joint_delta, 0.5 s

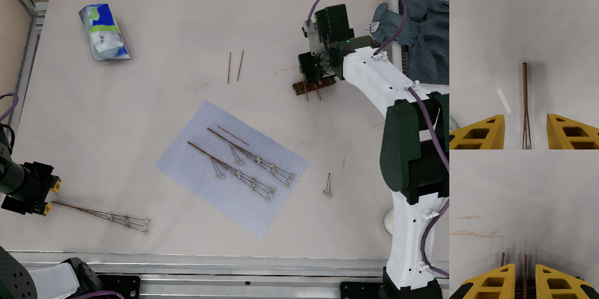R joints 15 130 100 -32 -1 -1, 528 -171 32, 45 13 -89, 26 -96 -1, 13. L joints 30 81 50 -61 2 -45, 185 405 62, -2 -5 -100, 97 -25 0, 28. Camera 0 -4 856, 35 5 -93, 3 -100 -4

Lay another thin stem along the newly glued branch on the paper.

R503509485531505500501 L500500500500500500501
